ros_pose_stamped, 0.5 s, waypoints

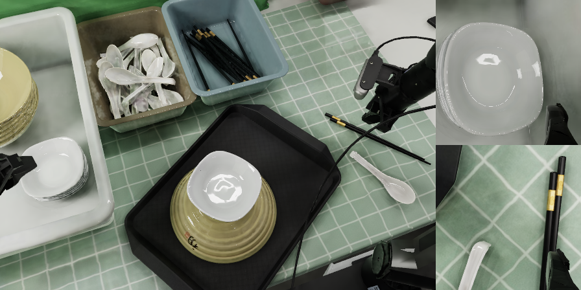R 297 -414 81, 19 15 -97, 74 -68 4, 27. L 346 260 175, 53 -48 -70, -6 -85 53, 20. Camera 7 21 749, 43 -14 -89, -31 -95 0
right_pose: {position: {x: 0.2973, y: -0.4137, z: 0.0807}, orientation: {x: -0.908, y: -0.401, z: -0.118, w: 0.032}}
right_gripper: {position: 0.0265}
left_pose: {position: {x: 0.3462, y: 0.2605, z: 0.1753}, orientation: {x: 0.921, y: 0.051, z: 0.272, w: 0.274}}
left_gripper: {position: 0.0202}

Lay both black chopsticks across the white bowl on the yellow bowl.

right_pose: {position: {x: 0.3041, y: -0.4312, z: 0.0793}, orientation: {x: -0.923, y: -0.365, z: -0.109, w: 0.050}}
right_gripper: {position: 0.0279}
left_pose: {position: {x: 0.3547, y: 0.2681, z: 0.1676}, orientation: {x: 0.921, y: 0.089, z: 0.262, w: 0.275}}
left_gripper: {position: 0.0196}
